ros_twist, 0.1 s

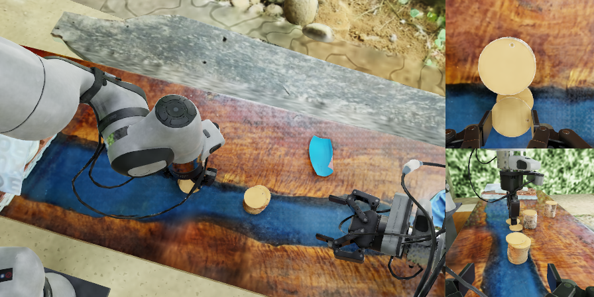R 341 -245 122, 12 94 -31, 99 -13 0, 89. L 360 74 38, -1 1 -100, 8 -100 -1, 51. Camera 59 -101 978, 40 12 -91, 28 -96 0

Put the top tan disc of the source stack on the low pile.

right_twist: {linear: {x: 0.000, y: 0.000, z: 0.000}, angular: {x: 0.00, y: 0.00, z: 0.00}}
right_gripper: {position: 0.090}
left_twist: {linear: {x: 0.013, y: 0.003, z: -0.019}, angular: {x: 0.00, y: 0.00, z: 0.00}}
left_gripper: {position: 0.040}
